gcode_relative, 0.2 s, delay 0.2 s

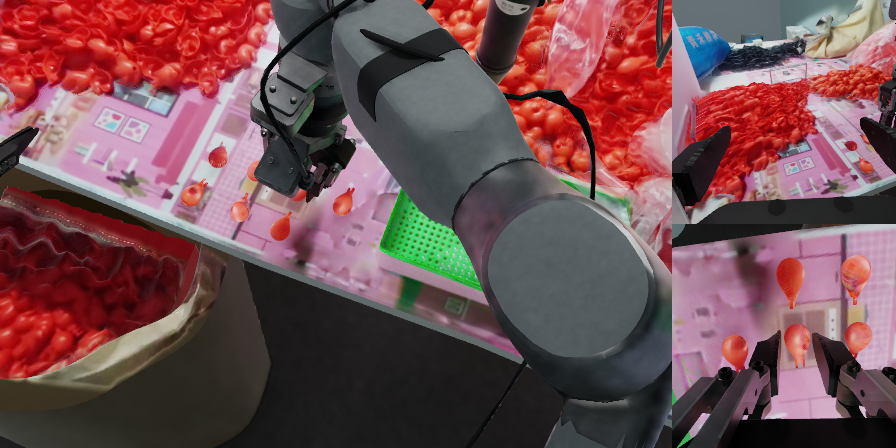R 508 66 16, -13 8 -99, 7 100 7, 29. L 420 320 179, 93 -27 -26, -27 -96 3, 100. Camera 155 -135 959, 33 15 -93, 41 -91 0

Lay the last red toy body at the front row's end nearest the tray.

T1 G91 G1 X5.7 Y-19.8 Z24.8 A1.3 B-5.5 C-5.7 S29.8
